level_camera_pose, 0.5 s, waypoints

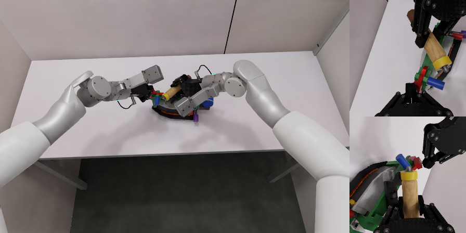R -5 705 487, -70 62 34, -46 -76 46, 25. L -94 708 492, 50 69 52, 36 38 -85, 0. Camera 867, -1 88 47, 100 1 0
R499676372430562534454424546025 L477677373550569552536538415000

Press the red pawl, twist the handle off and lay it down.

R499676372428562531453424544000
